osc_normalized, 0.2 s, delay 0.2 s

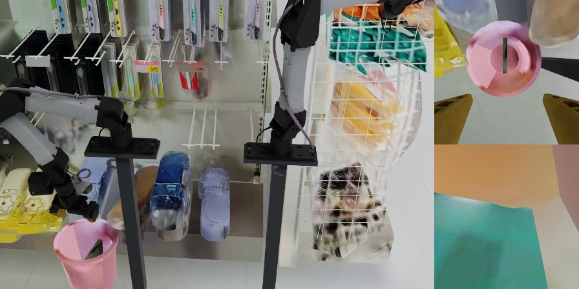R 277 -501 806, 84 1 -54, 2 -100 2, 94. L 15 415 199, 20 -7 -98, -17 -98 3, 93. Camera -1270 -137 1418, 82 6 -57, 7 -100 0

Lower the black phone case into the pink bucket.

done
